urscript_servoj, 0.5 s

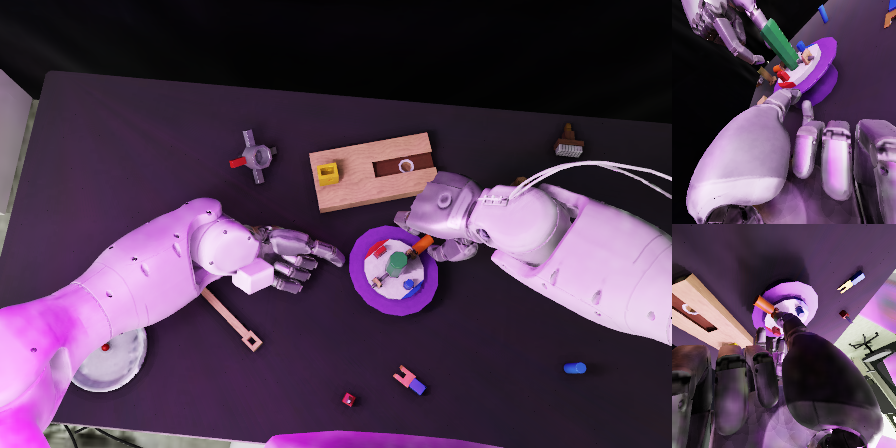R joints 118 -23 -55 90 -84 -9 9, 451 -59 113, -4 0 -100, -69 -72 3, 24, tips -46 -78 198, -42 -110 198, -24 -78 97, -4 -79 90, 16 -86 80. L joints 69 -43 -9 74 15 10 -36, 419 62 51, -15 -99 -4, -5 4 -100, 12, tips -40 89 191, -39 107 190, -24 82 99, -5 83 92, 16 87 82. Camera 238 50 953, 26 3 -97, 11 -99 0
servoj([2.0554, -0.4087, -0.9578, 1.5739, -1.4630, -0.1537, 0.1635]) # right
rq_move(189) # right
set_thumb([-0.046, -0.078, 0.198]) # right
set_index([-0.042, -0.110, 0.198]) # right
set_middle([-0.024, -0.078, 0.097]) # right
set_ring([-0.004, -0.079, 0.090]) # right
set_little([0.016, -0.086, 0.080]) # right
servoj([1.2116, -0.7428, -0.1592, 1.2916, 0.2583, 0.1712, -0.6301]) # left
rq_move(225) # left
set_thumb([-0.040, 0.089, 0.191]) # left
set_index([-0.039, 0.107, 0.190]) # left
set_middle([-0.024, 0.082, 0.099]) # left
set_ring([-0.005, 0.083, 0.092]) # left
set_little([0.016, 0.087, 0.082]) # left

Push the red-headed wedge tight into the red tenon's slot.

servoj([2.1417, -0.5840, -1.0303, 1.7121, -1.4646, -0.1838, 0.4033]) # right
rq_move(184) # right
set_index([-0.042, -0.110, 0.197]) # right
servoj([1.2127, -0.7417, -0.1611, 1.2918, 0.2593, 0.1712, -0.6287]) # left
rq_move(219) # left
